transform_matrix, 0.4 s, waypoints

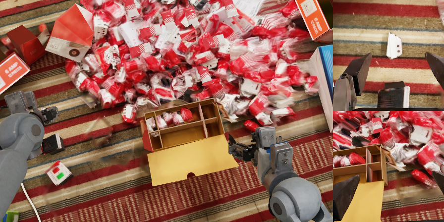R 308 -226 190, 68 -2 -74, -13 -99 -9, 95. L 546 302 112, 41 1 -91, 4 -100 1, 70. Camera 139 50 1328, 24 -8 -97, -30 -95 0
right matrix: 0.725 -0.127 0.677 0.308 -0.156 -0.988 -0.018 -0.226 0.671 -0.093 -0.736 0.190; gripper: 0.095
left matrix: 0.912 0.035 0.410 0.546 0.035 -0.999 0.009 0.302 0.410 0.006 -0.912 0.112; gripper: 0.070

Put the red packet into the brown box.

right matrix: 0.763 -0.509 0.398 0.326 -0.504 -0.854 -0.126 -0.259 0.404 -0.105 -0.909 0.136; gripper: 0.083
left matrix: 0.912 0.036 0.409 0.546 0.036 -0.999 0.009 0.302 0.409 0.007 -0.913 0.112
